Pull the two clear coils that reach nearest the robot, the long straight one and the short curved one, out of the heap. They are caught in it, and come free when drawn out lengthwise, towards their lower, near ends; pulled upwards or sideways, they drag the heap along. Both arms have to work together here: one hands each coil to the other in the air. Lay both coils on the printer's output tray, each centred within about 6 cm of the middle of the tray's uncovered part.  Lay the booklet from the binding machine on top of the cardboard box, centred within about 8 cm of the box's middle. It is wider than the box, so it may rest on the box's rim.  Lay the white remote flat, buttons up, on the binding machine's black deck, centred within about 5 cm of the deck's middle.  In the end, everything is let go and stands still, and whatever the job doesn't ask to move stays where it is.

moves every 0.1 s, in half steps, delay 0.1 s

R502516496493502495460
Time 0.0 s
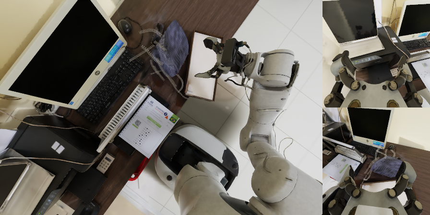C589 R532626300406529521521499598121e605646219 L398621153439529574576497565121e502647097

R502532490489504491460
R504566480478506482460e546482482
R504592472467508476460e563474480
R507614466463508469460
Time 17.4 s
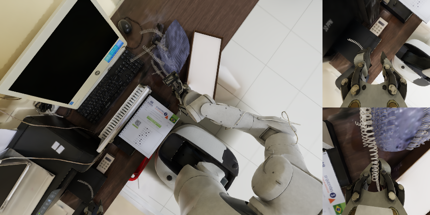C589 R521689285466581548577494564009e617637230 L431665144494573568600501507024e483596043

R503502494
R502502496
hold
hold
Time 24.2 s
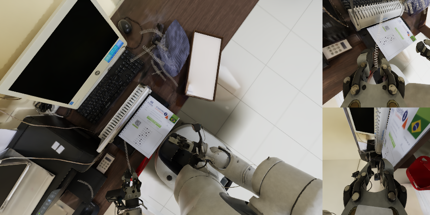C589 R515674216407505536506600503026e625618166 L466667178482554582592478534009e502621051

R523580498495504507500 L418498391488494514492
R498554507 L419498392487494512492
R494538508 L415500391485494511492
R495516507 L414510408487494509492
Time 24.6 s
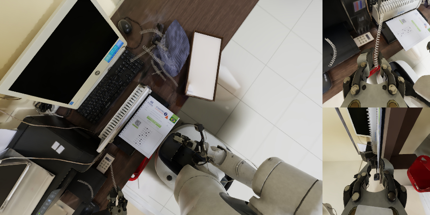C589 R520687215408501538500600500026e622624169 L450665157475558578592489538009e503607042

R498504504 L411518424490494510492e506494497
L413532453493496507492e480516508
L406542475494494508492
L424544491495498507492
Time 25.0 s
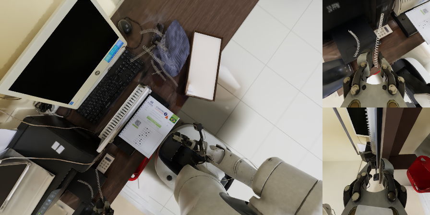C589 R520689216408500538500600500026e621626170 L433670144469561573591497541009e501605041

L439542496
Re509502513 L465534500499500501492
Re511502515 L480528502
L494520503
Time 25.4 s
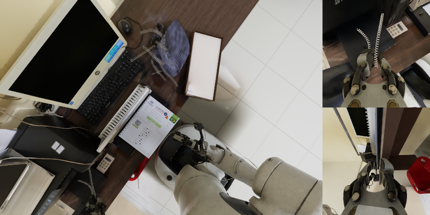C589 R520689216408500539500600500026e622626171 L423678144467562572591500542009e494609044

L496512501
L499506501
hold
hold
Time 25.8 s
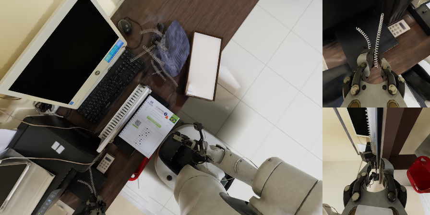C589 R520689216408500539500600500026e622626171 L422680144467562572591500542009e493610045

hold
hold
hold
hold
R497500503 L501498499500498500540
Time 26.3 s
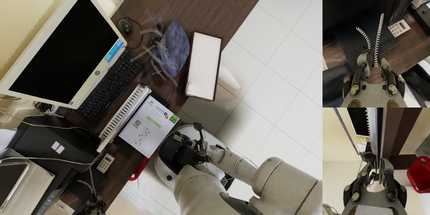C589 R520688216408500539500600500026e622626172 L422680144467562572591500542009e493610045

R491500505 L500494497499498501540
R478500509 L503478494499502501540
R470500512 L505466490497502500540
R467498514 L509464497490512501540
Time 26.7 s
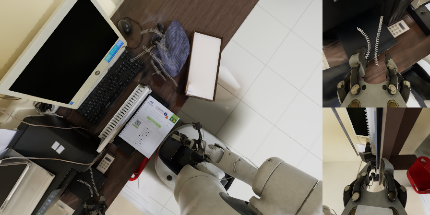C589 R517689217408501538501600500026e622627172 L422678143467562571591500542055e493608045

R467498514 L514466506483522502540
R474498510 L512478522474536505540
R481498506 L513490534467544506526
R491500503 L508494539464548506512
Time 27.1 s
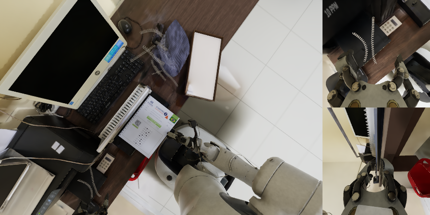C589 R512689220408500539500600500026e619630173 L426673145480572566597506523110e485602045

L508494539464548506500
Re507500510 L504492540466548507500
Re507500510 L505488547467548506500
L504488551469546507500
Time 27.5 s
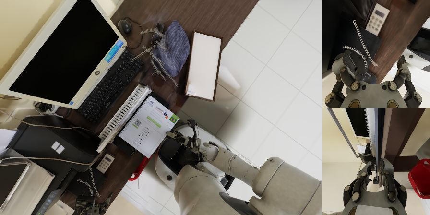C589 R511688220408500539500600500026e619631174 L429674151499588547598510484116e468603055

L505488553470546506500
L508492550469544504500
L508494550469544504500e434500597
L512506549477536505500e446490583
